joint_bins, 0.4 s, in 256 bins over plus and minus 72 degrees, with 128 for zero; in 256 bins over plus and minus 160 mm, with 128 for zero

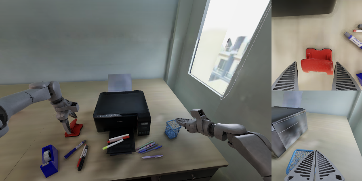R joints -62 -30 11 -115 17 -44 30, 594 -264 113, 77 37 -53, 44 -90 1, 0. L joints -13 54 69 -52 9 1 -72, 601 477 60, 13 -2 -99, -99 -10 -12, 119. Base. Camera 45 28 676, 86 -1 -51, -1 -100 0

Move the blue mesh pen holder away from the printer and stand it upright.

128 128 128 128 128 128 128 0 127 128 129 128 127 128 129 253 128 129 128
